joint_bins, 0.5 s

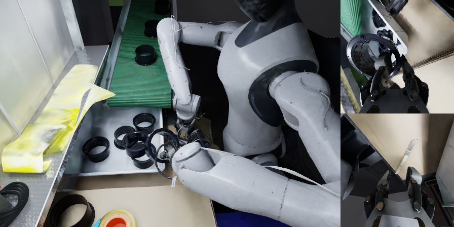R joints 15 -77 -43 -115 13 35 54, 234 -92 47, -2 -15 -99, 88 -46 6, 42. L joints 25 -11 -17 -121 115 -33 30, 340 163 211, 17 -69 -71, -42 60 -68, 18. Camera 402 628 818, -10 -75 -65, -99 14 0

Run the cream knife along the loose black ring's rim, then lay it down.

128 126 127 129 130 129 126 89 128 128 128 128 128 128 128 0
